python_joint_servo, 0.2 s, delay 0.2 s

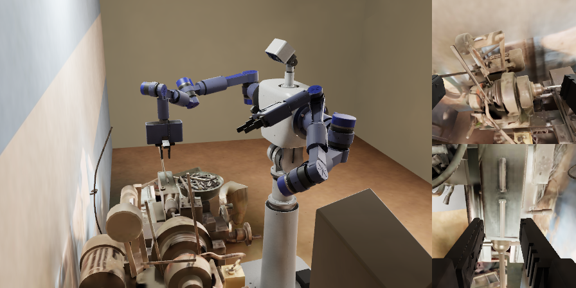R joints -6 101 40 -44 54 112 -38, 555 -36 300, 0 1 -100, 99 -11 0, 24. L joints -7 52 -50 -143 -63 125 -58, 384 399 533, 92 0 -38, -12 -95 -29, 82. Camera 947 1680 990, -32 -88 -34, -94 34 0
right.servo_j([-0.100, 1.765, 0.700, -0.760, 0.947, 1.961, -0.667])
right.gripper.move(0.024)
left.servo_j([-0.128, 0.905, -0.871, -2.504, -1.092, 2.174, -1.010])
left.gripper.move(0.082)

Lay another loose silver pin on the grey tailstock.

finish()
